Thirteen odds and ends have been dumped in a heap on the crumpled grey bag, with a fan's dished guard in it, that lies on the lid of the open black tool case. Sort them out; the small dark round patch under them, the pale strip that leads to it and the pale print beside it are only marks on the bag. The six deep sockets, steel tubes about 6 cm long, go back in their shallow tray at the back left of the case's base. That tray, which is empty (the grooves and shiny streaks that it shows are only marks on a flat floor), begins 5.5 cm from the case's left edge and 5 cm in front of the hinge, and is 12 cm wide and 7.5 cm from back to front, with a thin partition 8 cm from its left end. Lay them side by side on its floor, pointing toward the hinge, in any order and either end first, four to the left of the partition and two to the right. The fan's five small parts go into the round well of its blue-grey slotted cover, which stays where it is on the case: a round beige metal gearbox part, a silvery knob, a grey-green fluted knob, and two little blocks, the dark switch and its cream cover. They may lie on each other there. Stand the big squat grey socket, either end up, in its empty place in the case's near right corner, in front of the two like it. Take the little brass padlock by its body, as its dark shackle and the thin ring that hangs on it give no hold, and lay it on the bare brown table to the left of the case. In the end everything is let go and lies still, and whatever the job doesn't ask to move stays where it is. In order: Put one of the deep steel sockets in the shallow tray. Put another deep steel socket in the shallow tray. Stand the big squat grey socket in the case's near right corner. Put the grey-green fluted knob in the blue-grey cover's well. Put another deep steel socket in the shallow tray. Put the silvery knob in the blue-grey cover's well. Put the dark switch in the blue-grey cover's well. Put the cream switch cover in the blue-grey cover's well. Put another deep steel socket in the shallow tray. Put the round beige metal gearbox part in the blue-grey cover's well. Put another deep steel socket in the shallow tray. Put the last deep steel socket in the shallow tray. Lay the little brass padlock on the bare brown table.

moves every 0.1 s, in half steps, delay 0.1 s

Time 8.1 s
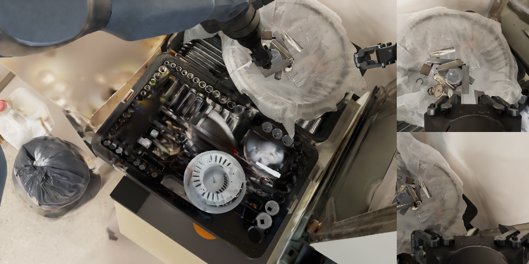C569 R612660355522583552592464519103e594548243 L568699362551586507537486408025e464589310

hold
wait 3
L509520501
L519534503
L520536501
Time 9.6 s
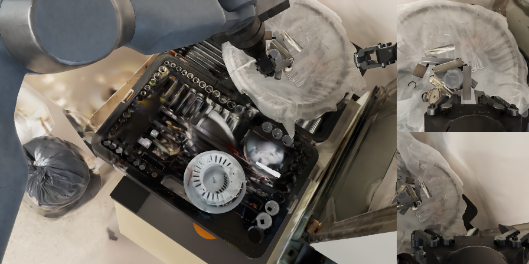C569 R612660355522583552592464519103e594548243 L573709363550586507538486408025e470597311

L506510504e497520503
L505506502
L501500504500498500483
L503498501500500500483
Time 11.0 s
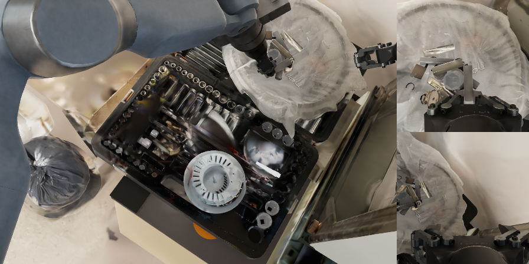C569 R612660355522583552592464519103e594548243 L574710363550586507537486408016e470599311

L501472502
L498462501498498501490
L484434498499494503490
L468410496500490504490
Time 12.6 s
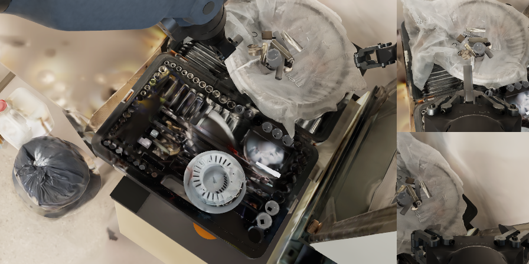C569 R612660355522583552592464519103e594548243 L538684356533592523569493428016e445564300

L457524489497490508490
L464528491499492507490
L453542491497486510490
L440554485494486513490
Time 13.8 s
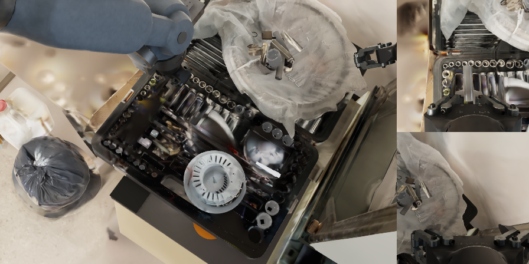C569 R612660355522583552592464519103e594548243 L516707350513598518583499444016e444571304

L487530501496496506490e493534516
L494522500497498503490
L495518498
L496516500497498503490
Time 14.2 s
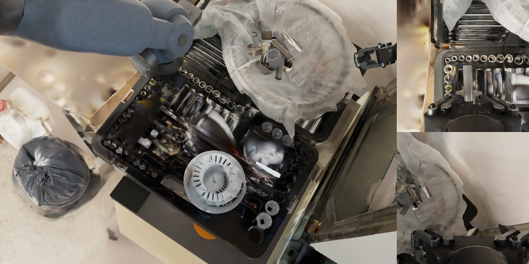C569 R612660355522583552592464519103e594548243 L514713350509598515584500446016e444576306

L496516500
L494514502e492520507
L492514501499500503490e490522508
L495514498497498503490
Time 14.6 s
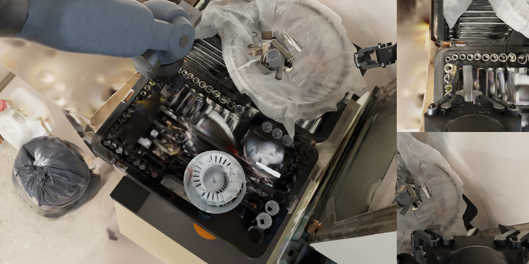C569 R612660355522583552592464519103e594548243 L513716350508599514585501447016e444578307

L496508500
L497504499
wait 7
L499512498
L499522496
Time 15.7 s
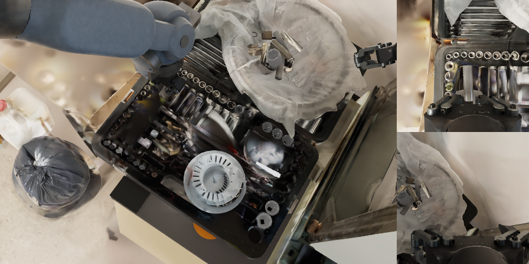C569 R612660355522583552592464519103e594548243 L512717350507599514585501447016e444580308

L499528496
L500524500
L501518502e491522506
L501514502e489520504
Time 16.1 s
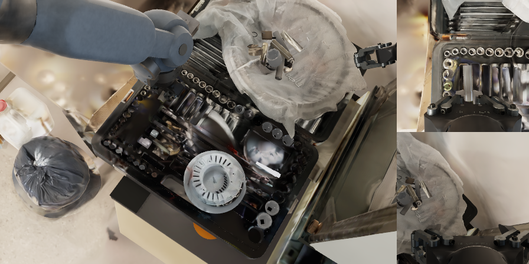C569 R612660355522583552592464519103e594548243 L512722349506599513585502447016e445583309

L498508501
L497504503
L500500504499500498514
hold
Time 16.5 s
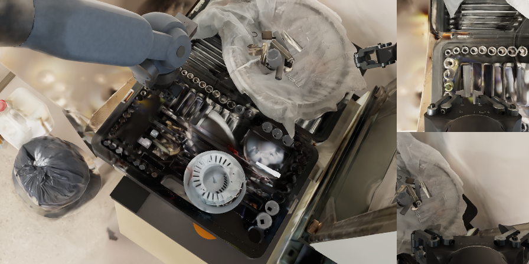C569 R612660355522583552592464519103e594548243 L512724349507599513585501447018e444585310

L501498502
L494496507503500501494
L491490506503500501492
L493484505503500501494
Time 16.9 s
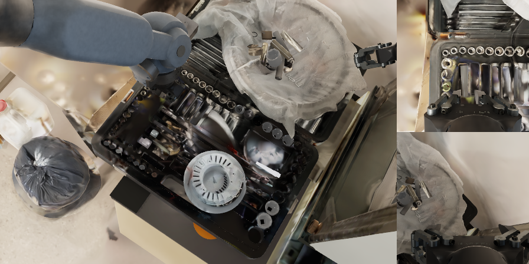C569 R612660355522583552592464519103e594548243 L512723349507599513585501447021e443584309

L498472501
L499460496
L503450497
L505446496500502496500
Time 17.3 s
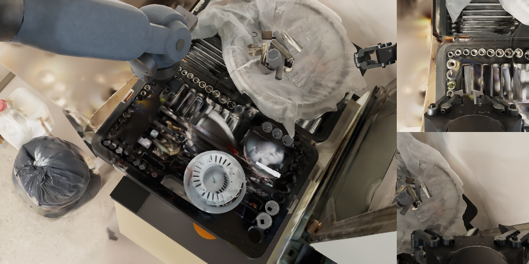C569 R612660355522583552592464519103e594548243 L511716349506599514585502447020e442580308

L533436506503504492512
L558428516505506491512
L583426525506508489522
L589432533508508488516
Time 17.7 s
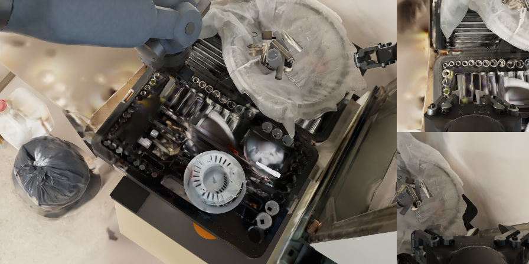C569 R612660355522583552592464519103e594548243 L518704351511598516583500444032e442575306

L579448531509508490526
L571460526507508491519
L565466522505506491512
L567472523507506491511
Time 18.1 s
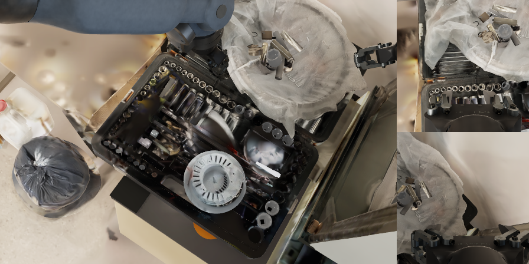C569 R612660355522583552592464519103e594548243 L534694357518596521580498439060e447574306

L570478524507508491509e521520509
L569482522507508491506e522524511
L569488522506506489500
L572494523506506489500
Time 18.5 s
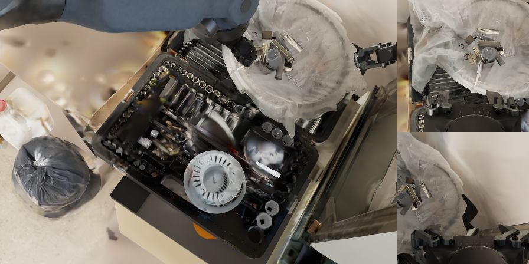C569 R612660355522583552592464519103e594548243 L547690363525593525576497435069e453577307

L570498524507506491500
L571502526507506491500
L568508525507506491500
L558512522506504493500
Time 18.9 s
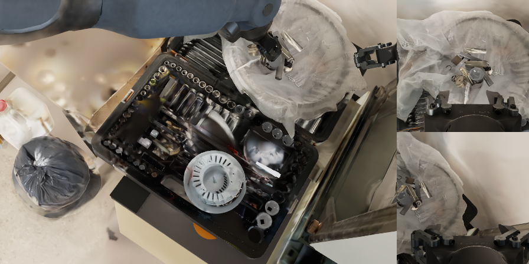C569 R612660355522583552592464519103e594548243 L561690368532590529573496431069e461581308

L539508512
L530510512502502495500
L527516513e513528506
L525520507
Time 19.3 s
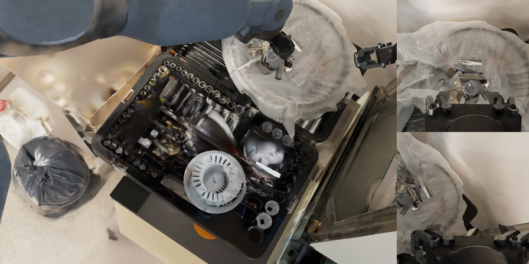C569 R612660355522583552592464519103e594548243 L569692372535588532571497430069e466586309

L521514504501502497500
L517508506
L514510503
L513510501
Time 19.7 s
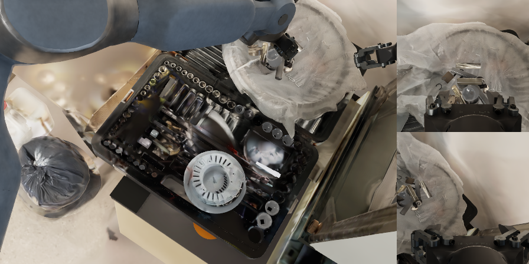C569 R612660355522583552592464519103e594548243 L573695373536587532571497429069e469590309

L509508501499502498500
L509508501
L510510503
L509508501
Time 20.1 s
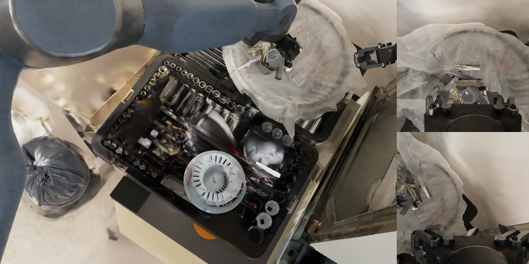C569 R612660355522583552592464519103e594548243 L575697374537587532570496429069e471592309

L504504499
Le493506503
Le493506503
L503500497
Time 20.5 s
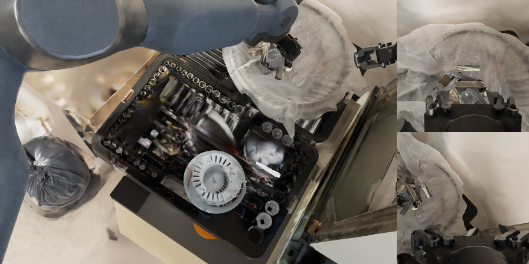C569 R612660355522583552592464519103e594548243 L575698374537587532570496429069e471593310

hold
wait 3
L509516505506498493500
L514532509511498489500
L506536498506498493500
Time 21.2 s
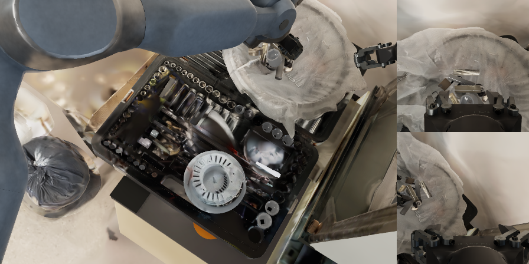C569 R612660355522583552592464519103e594548243 L577698376540585535570496429069e471595310

L504528500
L506520510
L508520510e505532502
L506518509e501532504
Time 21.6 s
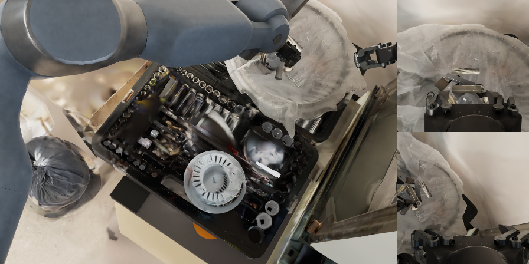C569 R612660355522583552592464519103e594548243 L579704377541583537570496429069e472600310

L505514507
L503510507
L506510504
L506512504
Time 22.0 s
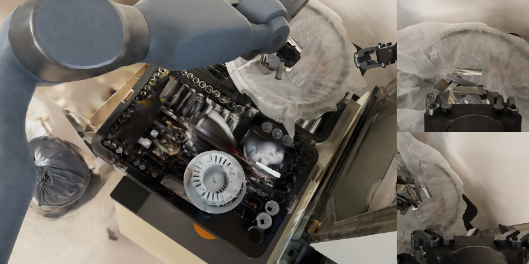C569 R612660355522583552592464519103e594548243 L580706378542583537571496430069e473604311

L503512503
L499508503500500500476
L499506503500500500476
L498504501500500500484e494512502
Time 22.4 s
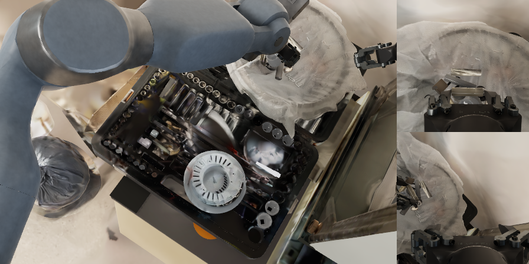C569 R612660355522583552592464519103e594548243 L581708378542583537571495430058e474605310

L498502501501500502488e494512502
L497502499500500500488
L500502500500500500488
hold
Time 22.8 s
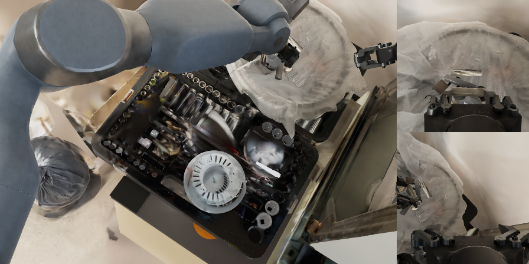C569 R612660355522583552592464519103e594548243 L580708378542583537571496429058e473606311

hold
hold
hold
L498494501
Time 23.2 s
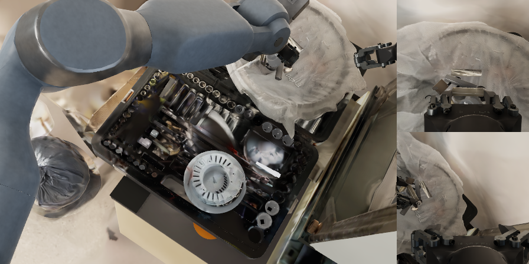C569 R612660355522583552592464519103e594548243 L580708378542583537571496429058e473606311

L498486501
L500470500501502502490
L504456500
L492430497502510506490
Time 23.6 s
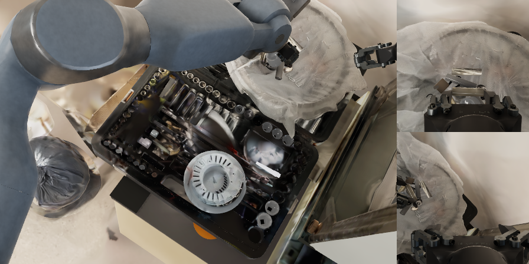C569 R612660355522583552592464519103e594548243 L580705378541584536570497429058e472604311

L477414492503518512490
L461416488504524516490
L447432480506528519490
L438454475504530522490
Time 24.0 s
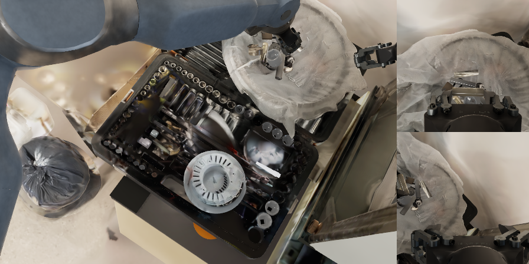C569 R612660355522583552592464519103e594548243 L571690375536588531557506418058e468589309

L441462472502530521490e506402467
L460476486503518514490
L461484490503520514490
L451492474501530519490
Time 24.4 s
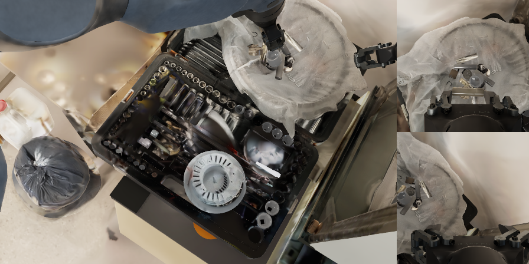C569 R612660355522583552592464519103e594548243 L562685370531591527543512410058e467576305

L440488479502532521490
L441490476501534519490
L441496476499534518490e502460478
L443496475499534518490e506462478
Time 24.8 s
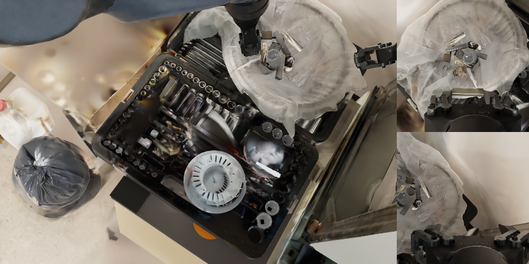C569 R612660355522583552592464519103e594548243 L549685365524595520517516403058e465569302

L440496479499534520490
L441498476497534519490
L443510475496534517490
L443520475495534515490
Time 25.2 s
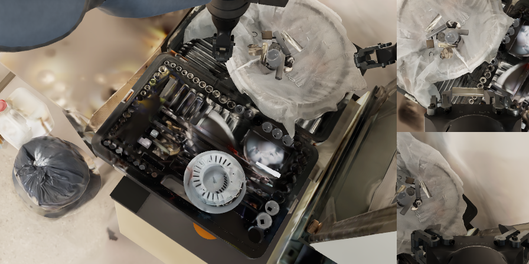C569 R612660355522583552592464519103e594548243 L536685359515598513489515402058e466564299

L445536475494528513490e475512512
L451546479496524510490e468524522
L464552475494522507490
L471554475494520507490
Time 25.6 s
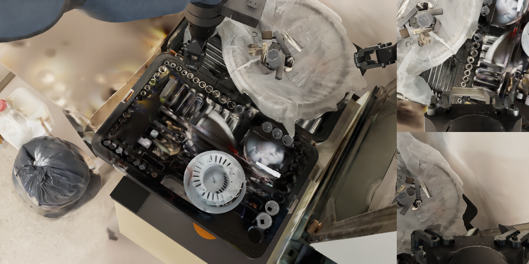C569 R612660355522583552592464519103e594548243 L525693355508599508468510406058e462566301

L465558482495520509490
L463560483495518509490e474544526
L475542486496512506490e467542524
L493534488496508501490
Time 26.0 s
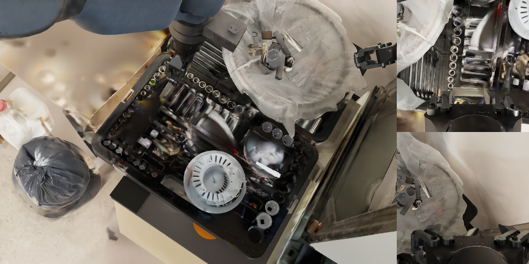C569 R612660355522583552592464519103e594548243 L517704352503600504455505411058e460572305

L500532494498508501490
L496532495498508501490
L493526499499506503490e484532515
L496518500e480532514
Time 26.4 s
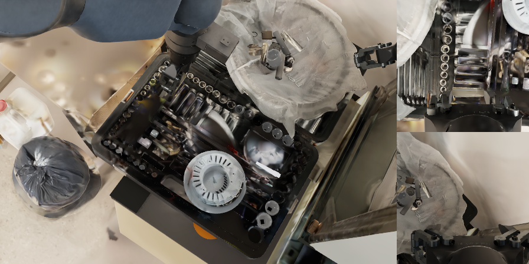C569 R612660355522583552592464519103e594548243 L515712351501600503449503414058e458578307

L501516497497502499490
L499512498
L500510500498504501490
L500508500e488520507
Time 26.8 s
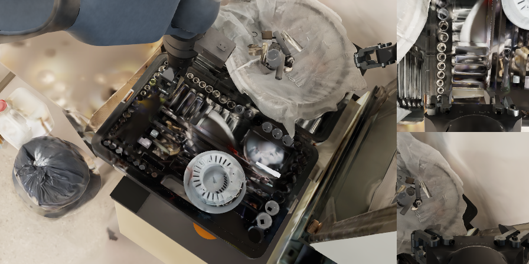C569 R612660355522583552592464519103e594548243 L515715350501600501448502415058e456582309

L498510501e484522509
L501510497500502500490
L502504499
hold
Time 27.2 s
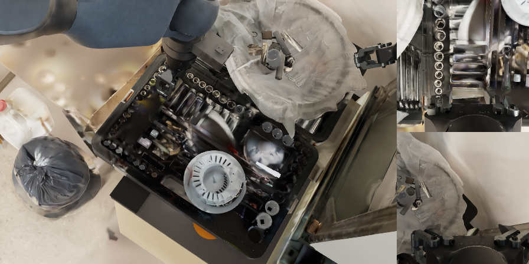C569 R612660355522583552592464519103e594548243 L514716350500600501447501415058e455585310

Le493508503
Le493508503
hold
hold
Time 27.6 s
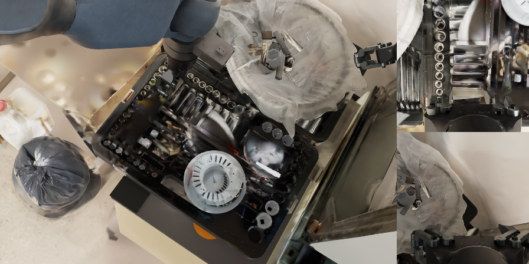C569 R612660355522583552592464519103e594548243 L514717350500600502446501416058e454586310

hold
hold
hold
hold
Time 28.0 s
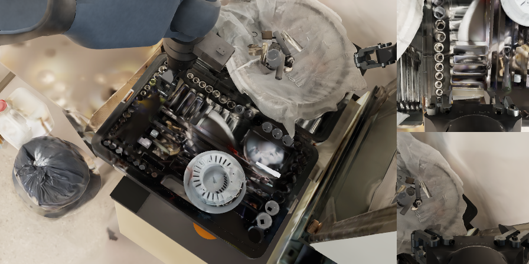C569 R612660355522583552592464519103e594548243 L514716350500600502446501416058e454586310

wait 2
L503510497
L506520493
L505526496
L504524499
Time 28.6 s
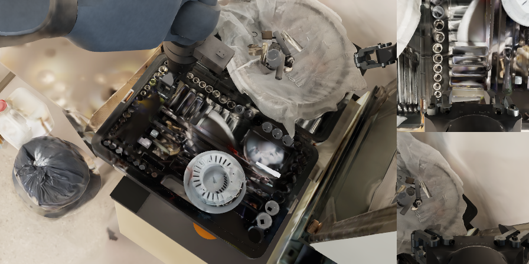C569 R612660355522583552592464519103e594548243 L515719349500600501447501415058e454587311

L500516504e491524506
L498512505e487522505
L497508503
L496504501
